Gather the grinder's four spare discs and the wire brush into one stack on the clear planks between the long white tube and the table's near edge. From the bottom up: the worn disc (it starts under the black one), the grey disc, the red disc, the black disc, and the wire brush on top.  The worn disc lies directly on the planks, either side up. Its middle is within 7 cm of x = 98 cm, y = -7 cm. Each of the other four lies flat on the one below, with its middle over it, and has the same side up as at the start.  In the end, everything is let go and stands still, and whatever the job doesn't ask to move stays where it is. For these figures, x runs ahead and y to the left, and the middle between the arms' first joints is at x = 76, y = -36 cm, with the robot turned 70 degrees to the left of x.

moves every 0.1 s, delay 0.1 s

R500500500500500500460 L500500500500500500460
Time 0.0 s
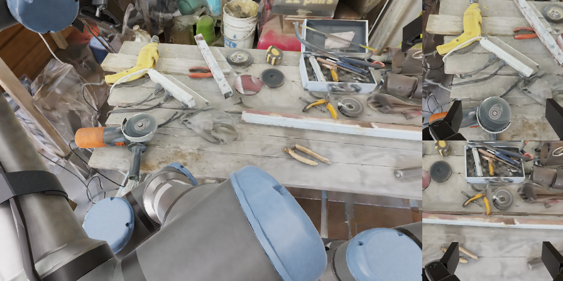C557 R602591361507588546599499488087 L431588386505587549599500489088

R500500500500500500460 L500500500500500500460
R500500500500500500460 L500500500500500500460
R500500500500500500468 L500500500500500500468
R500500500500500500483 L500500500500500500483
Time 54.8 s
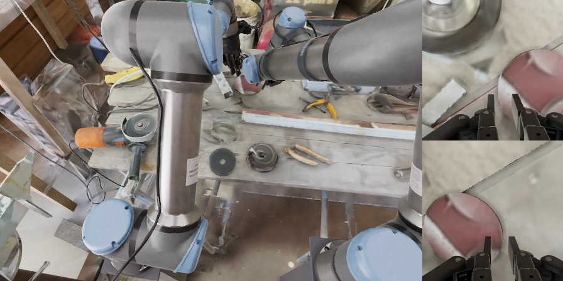C557 R537688436483598514578522441021 L514686454518597487577478441021

R498505501 L502506499
R498505501 L502505498
R499504501 L502505499
R499504501 L502504498
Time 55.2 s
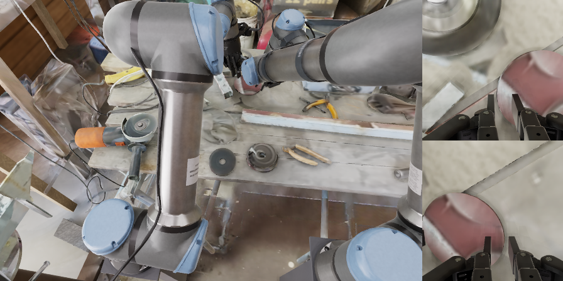C557 R536689436483597514578522441021 L515688453518597487577478441021

R499503502 L501504499
R499503501 L501503499
R498502501 L501503499
R498503501 L501504499
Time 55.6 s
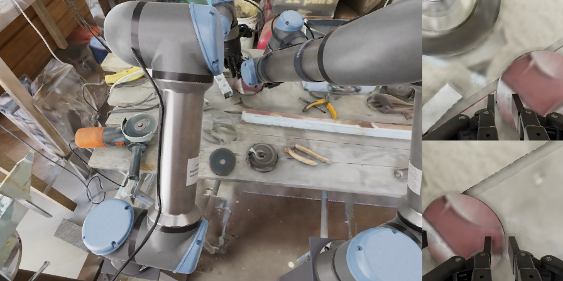C557 R536690436482597514578522441021 L515689453518597487577478441021

R499504501 L501504499
R499503501 L501503499
R499502501 L501503499
L501502499
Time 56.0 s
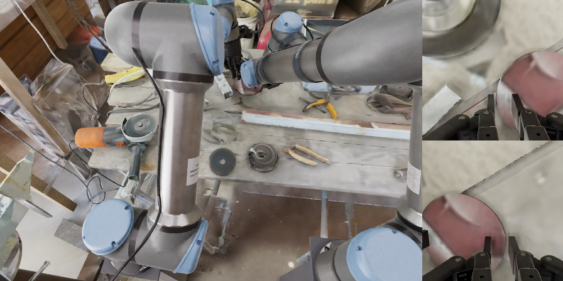C557 R536692436483598514578522441021 L515690453518597487577478441021

R499502501 L501503499
R499502501 L501503499
R499503501 L501504499
R499502501 L501503499
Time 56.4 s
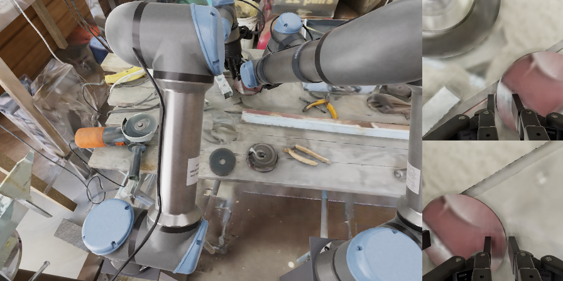C557 R536692436483598514578522441021 L515691453518597487577478441021

R499502501 L501503499
L500502499
L500502499
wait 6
R500499500 L500500499
R501498500 L500498499
R500499500 L500498498
L501499498
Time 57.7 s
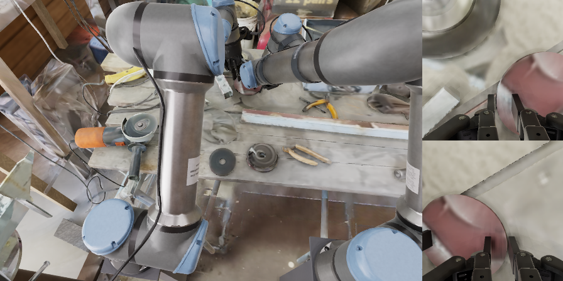C557 R535693437483598514578522441021 L516692453518597487577478441021

hold
R499499501 L502499499
hold
R498499501 L502499499
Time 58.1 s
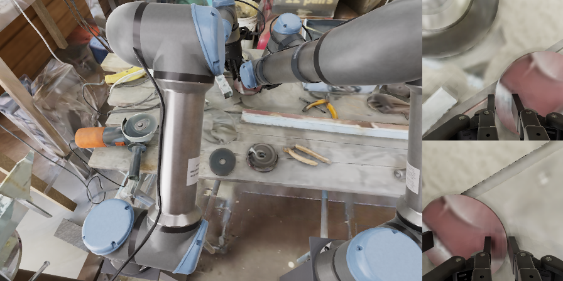C557 R535693437483597514578522441021 L516692452518597486577478441021

R499500501 L501499499
L502499498
R499500501 L501499498
R499500501 L502499498
R498500501 L502498498
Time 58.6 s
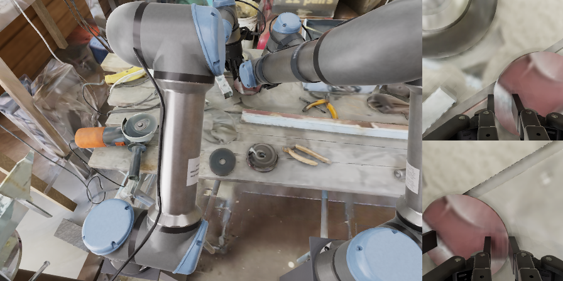C557 R535693437483598514578522441021 L516692452518597487577478441021

R498499502 L502498498
R498499501 L502498498
R498498501 L502497498
R498496501 L502496498
R498495501 L502494498
R498491501 L503491498
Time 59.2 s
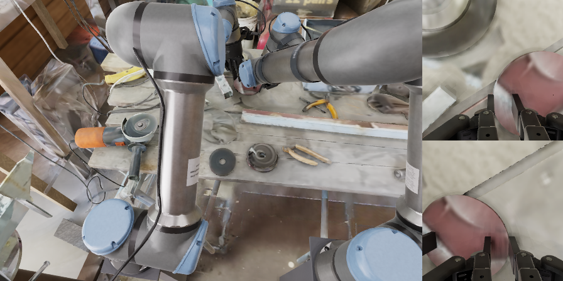C557 R535692437483598513578522441021 L516691452518598487577478441021

R498488502 L503488499
R498489502 L503490499
R498493502 L502494499
R498496501 L502497498
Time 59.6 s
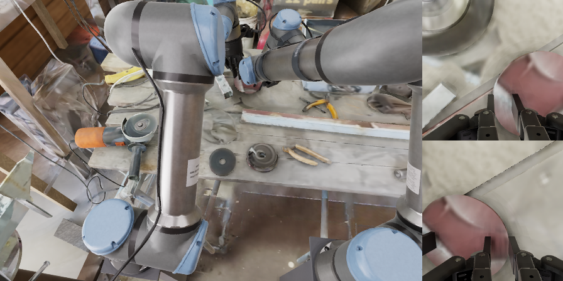C557 R535690437483598513578522441021 L516689452518598487578478441021

R498497501 L502498498
R498497501 L502498498
R498497501 L502499498
R498497501 L502498498
R498497501 L502498498
R498495498 L502496495
R499493494 L503494491
R499490490 L503491487
R499488488 L503490485
R499485483 L503486481
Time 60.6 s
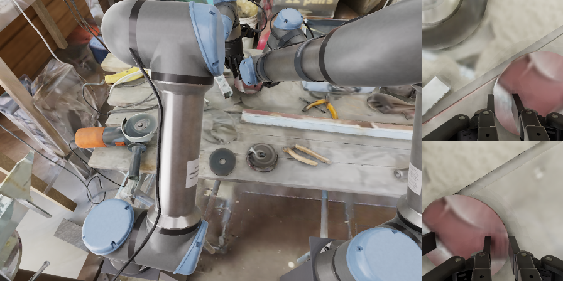C557 R535688435483598513578522441021 L516687449518598487577478441021

R500483479 L504483476
R500481477 L504481474
R500481477 L504482474
R500482477 L504483475
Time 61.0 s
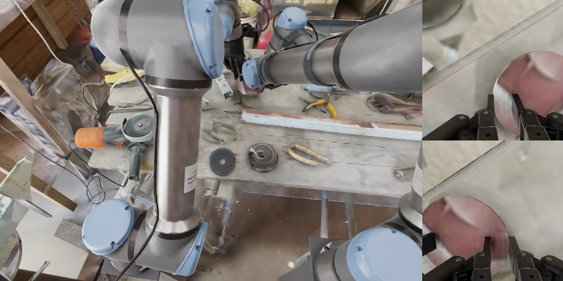C557 R536683427483598513578522441021 L517682442518598487578478441021

R500482477 L504482475
R500486480 L504486478
R500490482 L504490479
R500493484 L504494482
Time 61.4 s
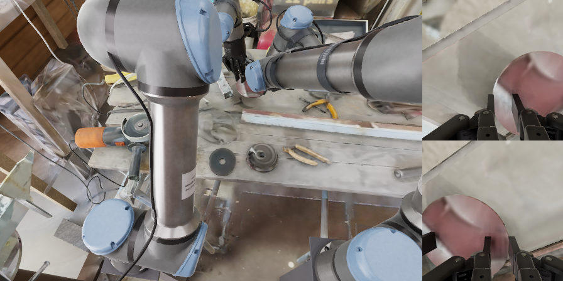C557 R536678419483598513578522441021 L517677434518598487577478441021

R499493486 L503494483
R499495486 L503496483
R499497486 L503497483
R500498484 L503498482
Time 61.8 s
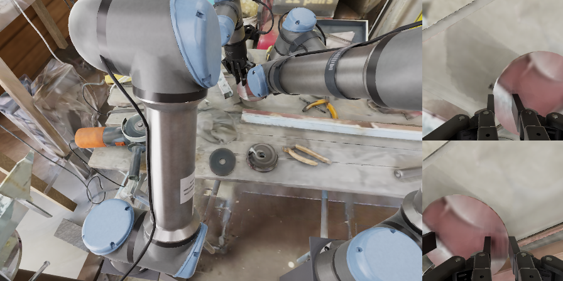C557 R536676413483598513578522441021 L518675428518598487578478441021

R499498484 L503498482
R500498484 L503499482
R500498485 L503499482
R500498485 L503499482
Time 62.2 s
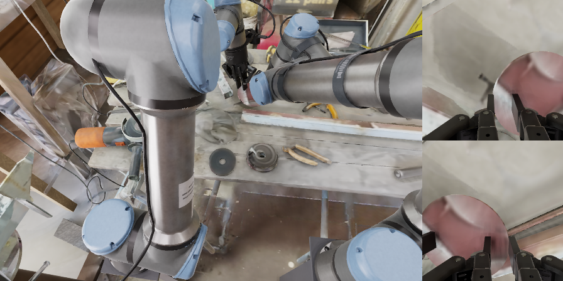C557 R537676407483598513578522441021 L518675422518598487577478441021

R499498489 L503498486
R499498488 L503498486
R499498487 L503498485
R500498484 L503499481
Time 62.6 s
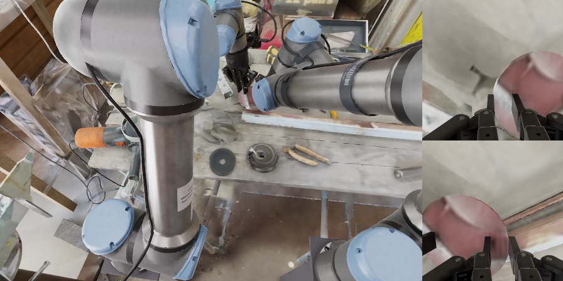C557 R537676402483598513578522441021 L518675417518598487577478441021

R500498485 L503499482
R500498485 L503499482
R499498484 L503498482
R500498484 L503498482
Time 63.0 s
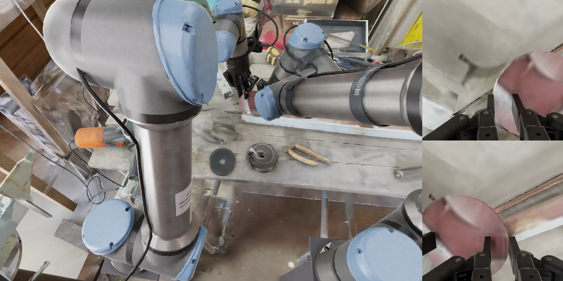C557 R537676397483598513578522441021 L519675411518598487577478441021

R499498489 L503498486
R500498489 L503499486
R499499488 L503499485
R500498484 L503499481
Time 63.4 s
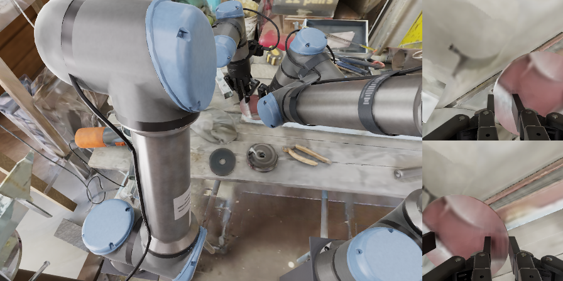C557 R538676392483598513578522441021 L519675406518598487577478441021

R500498485 L503499482
R500498484 L503499482
R500498484 L503499482
R499498484 L502498482
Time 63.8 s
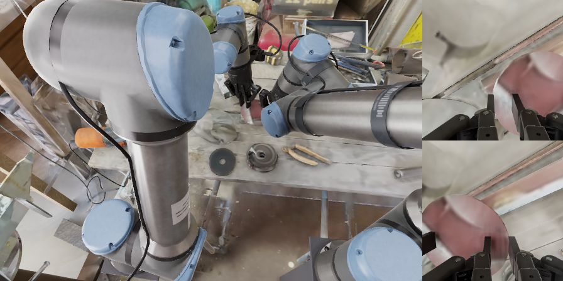C557 R538676386483598513578522441021 L519675400518598487577478441021

R499498489 L502498486
R499499489 L502499486
R500499488 L503499485
R500498484 L503499482
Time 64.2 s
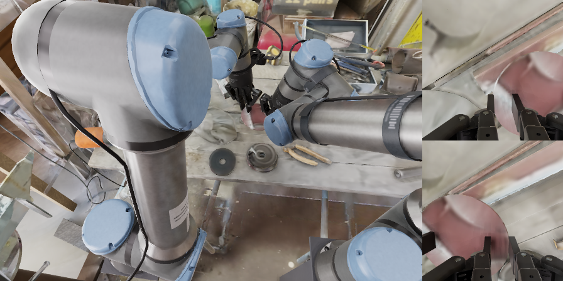C557 R538676381483598513578522441021 L520675395518598487577478441021

R500498485 L503499482
R500498484 L503499481
R500499484 L503499481
R500498484 L503499482
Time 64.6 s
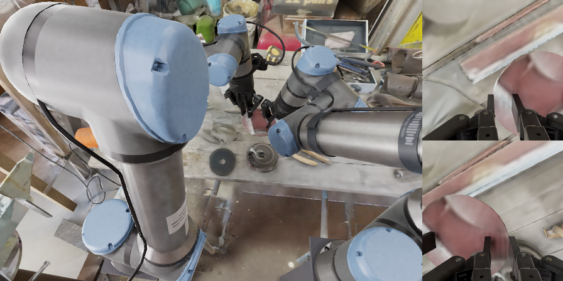C557 R539676375483598513578522441021 L520675389518598487577478441021

R500499489 L502499486
R500498489 L502499486
R500499488 L502499485
R500498484 L503499482
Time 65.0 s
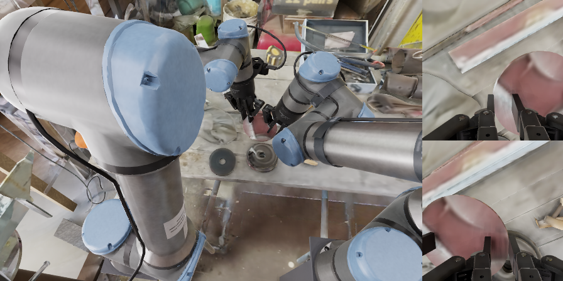C557 R539676370483598514578522441021 L520675385518598487577478441021

R500499484 L503499482
R500499484 L503499482
R500499484 L503499482
R500499484 L503499482
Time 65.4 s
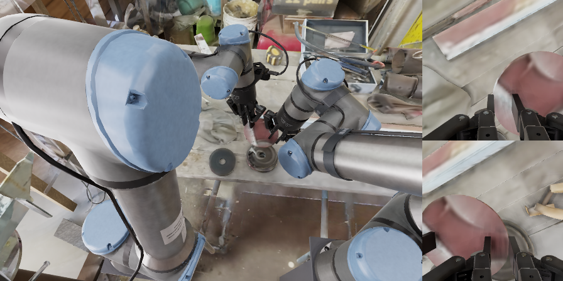C557 R539676364483598514578522441021 L521675379518598487577478441021

R500499488 L502499486
R499500489 L502501486
R500502488 L502502485
R500504484 L503504482
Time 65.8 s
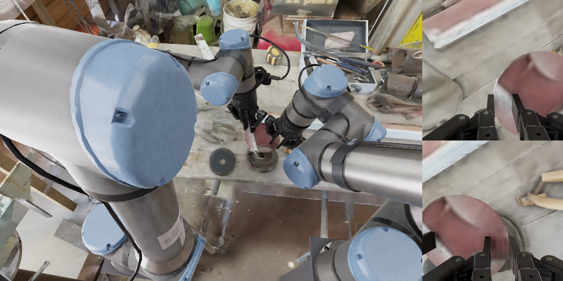C557 R540676359483598514578522441021 L521675374518598487577478441021

R500503487 L503503484
R500506488 L503506486
R500508490 L502508487
R499511490 L502512487
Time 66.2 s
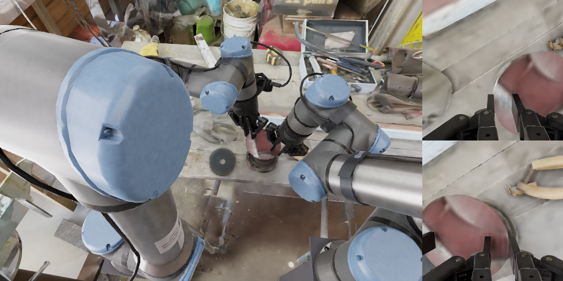C557 R540678354483598513578522441021 L521677369518598487577478441021

R499508492 L502510489
R499510494 L502512492
R499512496 L502513493
R499515497 L501516494
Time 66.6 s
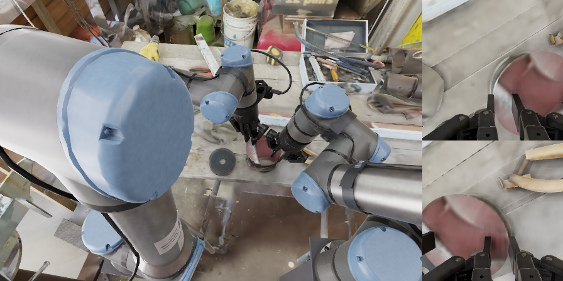C557 R540682351483598514578522441021 L522681366518598487577478441021

R499511498 L501512495
R499507500 L501508496
R499504501 L501505497
R499503501 L501504498
